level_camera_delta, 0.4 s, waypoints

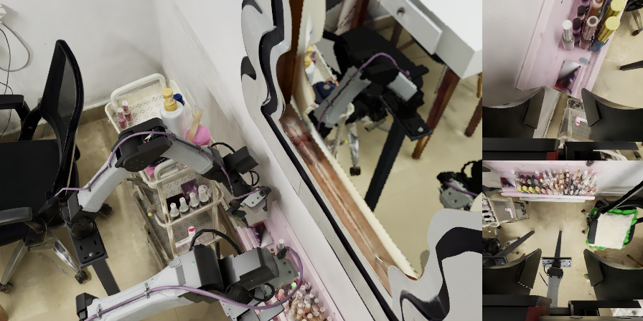R 8 1066 399, 40 89 20, 44 1 -90, 87. L 45 1405 809, 58 65 -49, -72 12 -69, 74. Camera 1475, 0 81 59, 100 0 0

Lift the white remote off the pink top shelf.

L505501491497504497499
